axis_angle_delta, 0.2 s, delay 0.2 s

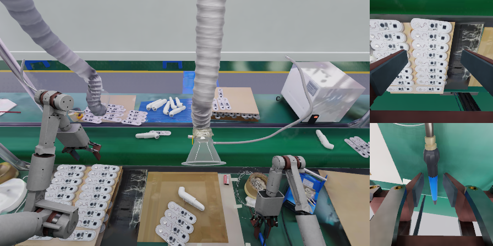R 302 -294 16, -46 6 -89, 8 -99 -11, 33. L 529 404 195, 1 -2 -100, 1 -100 2, 78. Base. Camera 112 1 812, 72 1 -70, 1 -100 0

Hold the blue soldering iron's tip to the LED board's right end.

right position: 0.0 -0.4 0.0; rotation: -0.68 -0.08 -0.72 0.8; gripper: 0.0
left position: 0.0 0.0 0.0
base: 0.0 0.0 0.2
